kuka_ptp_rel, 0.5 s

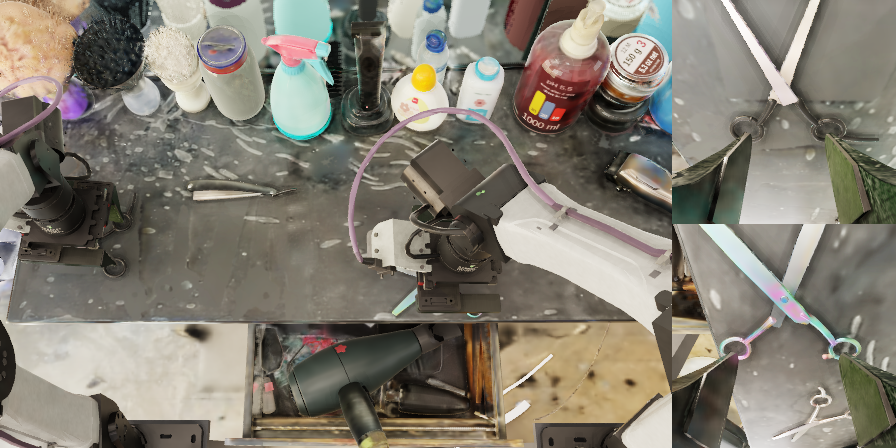R joints 39 100 60 -46 -6 -51, 229 -133 23, -1 13 -99, 100 2 -1, 83. L joints 12 99 58 -49 -8 -76, 277 357 24, -1 13 -99, 100 -4 -1, 59. Camera 6 4 848, 33 4 -94, 1 -100 -4

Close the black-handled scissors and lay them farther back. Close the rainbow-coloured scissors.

R: PTP_REL {A1 -0.14, A2 1.62, A3 -0.36, A4 1.77, A5 -0.03, A6 -0.20}
R: GRIP(83.6)
L: PTP_REL {A1 0.07, A2 1.17, A3 -0.63, A4 1.73, A5 0.02, A6 -0.43}
L: GRIP(65.8)
